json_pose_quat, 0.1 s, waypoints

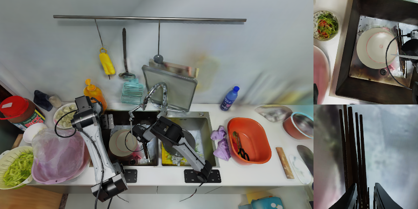R 290 109 48, 40 6 -91, 24 -97 4, 20. L 190 305 448, 39 8 -92, 21 -98 0, 98. Camera -185 41 1178, 56 -2 -83, 0 -100 2
{"right": {"position": [0.290, 0.109, 0.048], "rotation": [0.005, -0.970, -0.124, -0.208], "gripper": 0.020}, "left": {"position": [0.190, 0.305, 0.448], "rotation": [0.021, -0.973, -0.102, -0.204], "gripper": 0.098}}

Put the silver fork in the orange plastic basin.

{"right": {"position": [0.291, 0.109, 0.064], "rotation": [0.003, -0.970, -0.115, -0.214], "gripper": 0.000}, "left": {"position": [0.190, 0.304, 0.448], "rotation": [0.024, -0.972, -0.104, -0.210]}}
